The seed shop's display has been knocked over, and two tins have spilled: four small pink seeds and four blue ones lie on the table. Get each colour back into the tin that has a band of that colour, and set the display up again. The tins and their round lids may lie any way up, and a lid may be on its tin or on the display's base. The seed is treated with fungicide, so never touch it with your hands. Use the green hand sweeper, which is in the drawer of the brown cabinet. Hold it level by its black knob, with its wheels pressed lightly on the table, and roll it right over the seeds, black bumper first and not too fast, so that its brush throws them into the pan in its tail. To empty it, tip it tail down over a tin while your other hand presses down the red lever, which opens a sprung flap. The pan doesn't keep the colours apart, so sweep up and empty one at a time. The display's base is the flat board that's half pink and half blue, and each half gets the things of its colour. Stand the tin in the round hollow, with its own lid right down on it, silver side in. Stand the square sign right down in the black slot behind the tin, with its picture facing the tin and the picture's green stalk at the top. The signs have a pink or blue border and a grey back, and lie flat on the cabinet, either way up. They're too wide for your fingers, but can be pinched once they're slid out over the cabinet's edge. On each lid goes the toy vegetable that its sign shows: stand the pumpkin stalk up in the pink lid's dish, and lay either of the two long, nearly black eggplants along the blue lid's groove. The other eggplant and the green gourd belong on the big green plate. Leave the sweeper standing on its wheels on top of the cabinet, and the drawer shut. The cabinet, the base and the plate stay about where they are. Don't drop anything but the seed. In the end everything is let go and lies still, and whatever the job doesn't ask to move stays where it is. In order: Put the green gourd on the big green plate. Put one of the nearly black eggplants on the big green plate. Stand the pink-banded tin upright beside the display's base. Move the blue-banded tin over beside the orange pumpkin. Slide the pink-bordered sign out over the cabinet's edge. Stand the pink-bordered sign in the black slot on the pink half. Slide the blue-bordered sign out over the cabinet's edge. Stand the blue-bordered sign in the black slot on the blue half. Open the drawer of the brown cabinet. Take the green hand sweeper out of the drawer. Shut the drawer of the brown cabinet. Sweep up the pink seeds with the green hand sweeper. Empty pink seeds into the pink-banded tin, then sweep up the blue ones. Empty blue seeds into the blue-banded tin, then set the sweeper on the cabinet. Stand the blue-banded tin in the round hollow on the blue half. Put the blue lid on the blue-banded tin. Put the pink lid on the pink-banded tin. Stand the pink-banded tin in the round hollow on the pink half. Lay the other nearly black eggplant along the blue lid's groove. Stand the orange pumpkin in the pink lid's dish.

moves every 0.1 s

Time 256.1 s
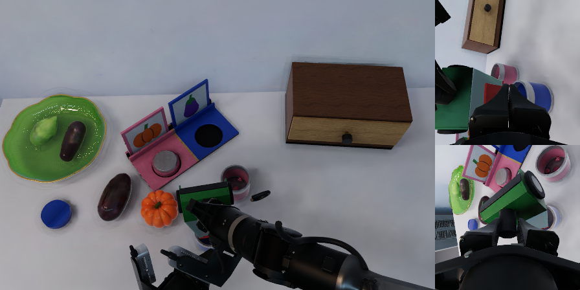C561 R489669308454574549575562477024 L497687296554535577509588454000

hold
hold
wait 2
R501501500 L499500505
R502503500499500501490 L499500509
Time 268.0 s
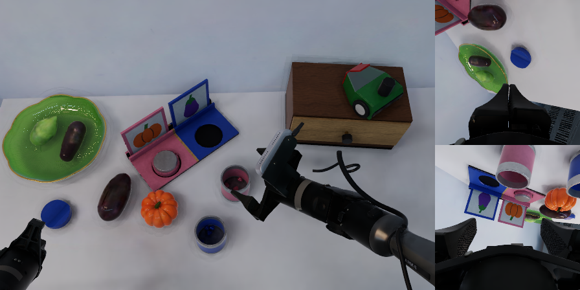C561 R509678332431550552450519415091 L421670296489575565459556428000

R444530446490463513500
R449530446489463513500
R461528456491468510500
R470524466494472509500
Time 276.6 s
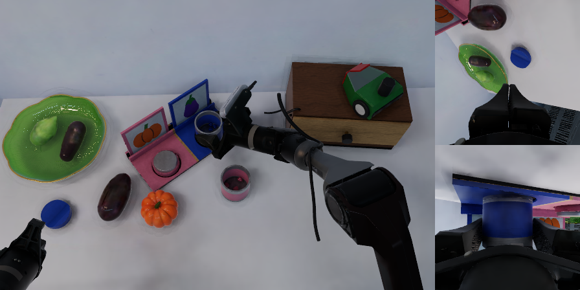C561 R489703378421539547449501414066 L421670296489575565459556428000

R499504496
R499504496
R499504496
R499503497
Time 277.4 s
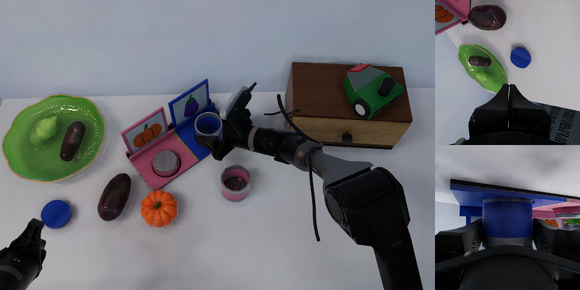C561 R489704377421539546450500414066 L421670296489575565459556428000

R499500499500499500534 L499503503498503502500
R499500499500499500534 L498506506497505503500
R502494498500499500524 L496513513493511507514
R505488497500500499506 L494519520491516510509
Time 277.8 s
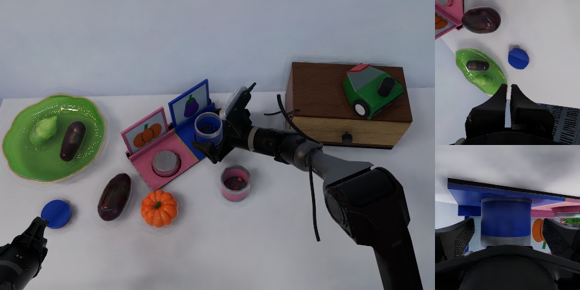C561 R489704376420539545451500413098 L420673297490578561450549429007

R509479495 L491525527490523513527
R512471495 L488529532490526514521
R513466497 L486531534491528514534
R512464498 L486531534492529513525
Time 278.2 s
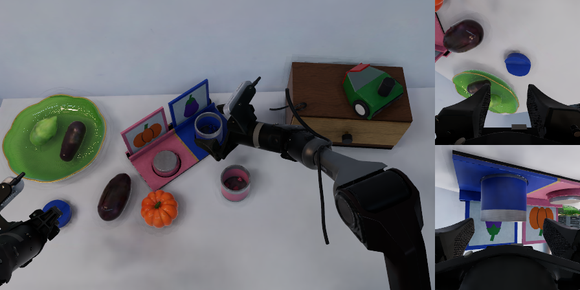C561 R491695374420539545451500413098 L416683306495585552425531441049

R514465492500508496500 L485531533494529512535
R517468487500515493500 L484532533496528512524
R532472475497523489500 L484532531497528512525
R543475465494528487500 L483533530498528512515
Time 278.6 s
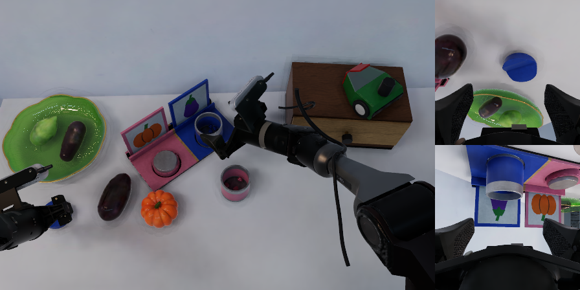C561 R499684368431546556438501422098 L411694315501589545407517468088

R555480458491531490500 L484531527499527512507
R562484456489532493500 L486530523499525512500
R566489455486532498500 L489525517499521510500
R567492454485532501500 L491521512499517508500
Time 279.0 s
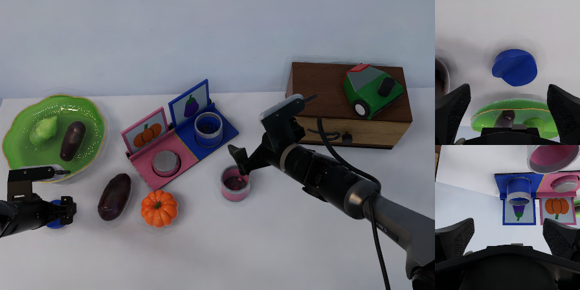C561 R518677353456557569415498447098 L407703322504590543400506497092

R567493453485532505500 L493515507500512506500
R567493452485532507500 L494510504500508504500
R566494451485532510500 L495506502500503502500
R567495451485532511500 L496504501
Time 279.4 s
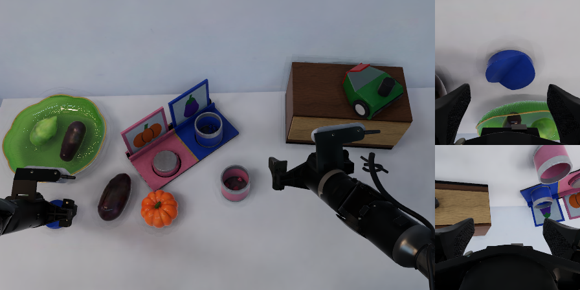C561 R540673337475565572403483482098 L406706324505591542400502507092

R566496449486532513500 L497503500
R564497447486532513500 L497503500
R562497445488532515500 L497503500
R561498443489533515500 L497503500
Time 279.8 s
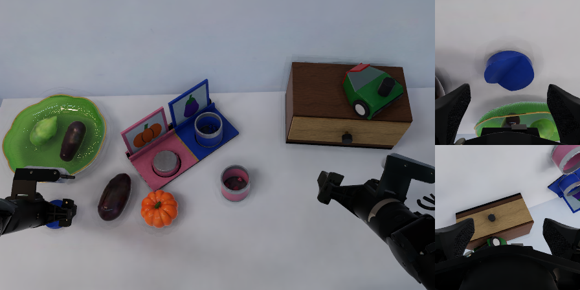C561 R562670320490570570408466521098 L406707324504591542400502506092

R556499444492532515500 L498502500
R552499445494531514500
R542500452496527511500
R534501458497523508500
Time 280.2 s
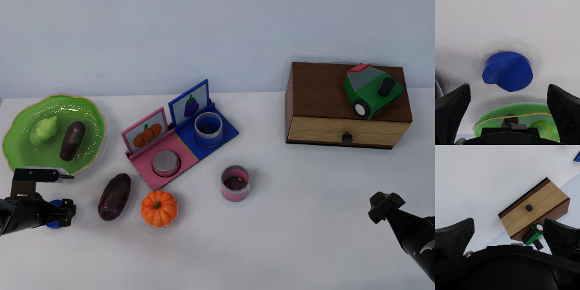C561 R579668304504572569428454552098 L405707324504591542400502506092

R523502470497516504500
R515503478497510503500
R507503487498505501500
R503504492498502501500
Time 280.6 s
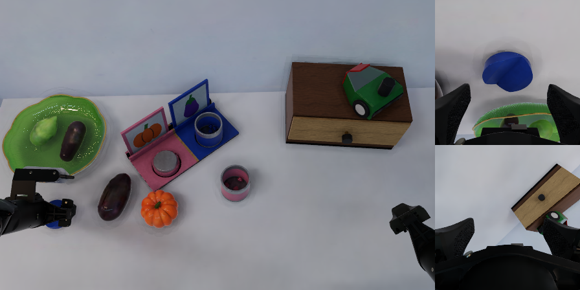C561 R584668298510572569437451560098 L405707324504591542400502506092

R501503495
R500503496
R500503496
R500503496
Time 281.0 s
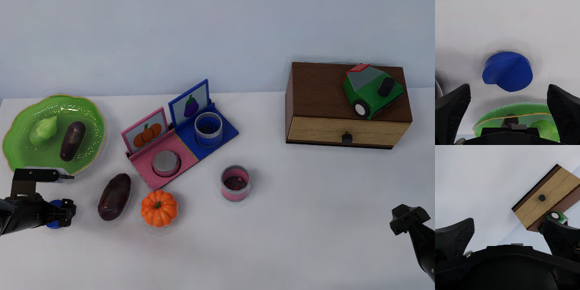C561 R584668298509572569437451560098 L405707324504591542400502506092

R500503497
R500502498
hold
hold
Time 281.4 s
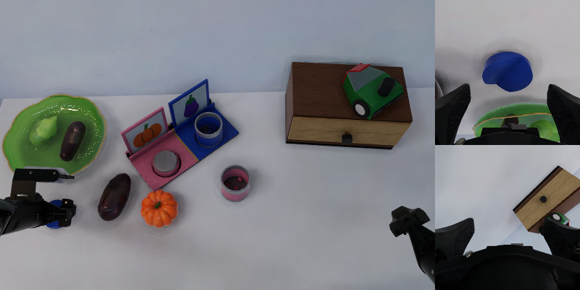C561 R584668297509573568437452561098 L405707324504591542400502506092

hold
hold
hold
hold
L501504500
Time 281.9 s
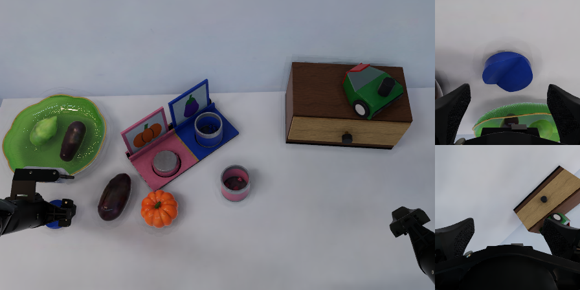C561 R584669297510573567437452561098 L405707324504591542400502506092

L501509500
L501516499
L502522498
L503519498
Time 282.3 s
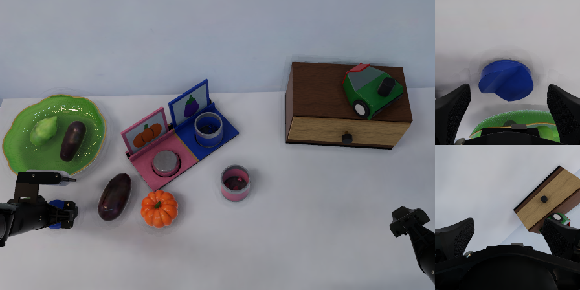C561 R584669297510573567437452561098 L405712324504590543400502505092

L503514498
L503507498
L503504497
L504503497499502499460
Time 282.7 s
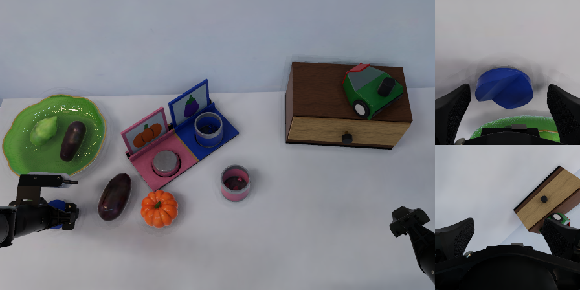C561 R584669297510573567437452561098 L404714324503590543400501505084

L504503497498502499460
L504502497499501499471
L504502498499501500485
L503502498499501500485
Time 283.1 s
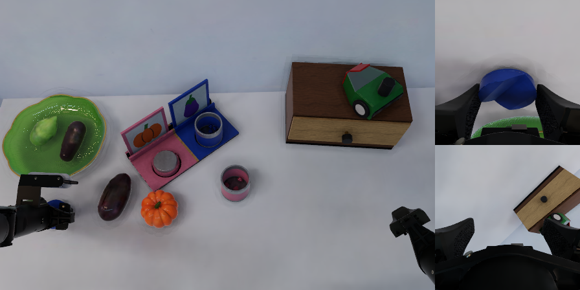C561 R584669297510573567437452561098 L404714324503590543400501505064

L503502498499500499485
L503502498
L502501498
L502501498
L502501498
L502501498
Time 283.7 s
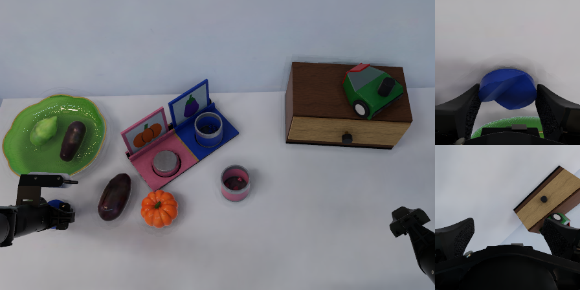C561 R584669297510573567437452561098 L404714324503590543400501505064

L502501498
L502501498
L502501499
L502501499
L502501499
L502501499
L502501499
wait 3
L501498499
L501496500
L501493500
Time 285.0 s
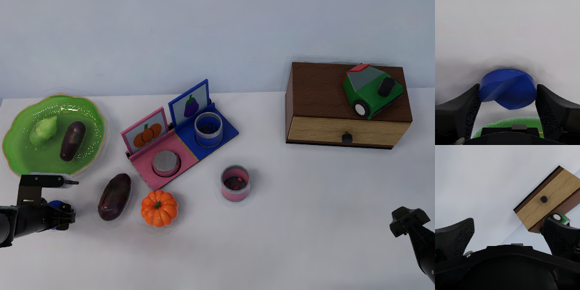C561 R584669297510573567437452561098 L405714324503591542400501505064

L500490500
L498484502
L496478504
L494472507504499502490
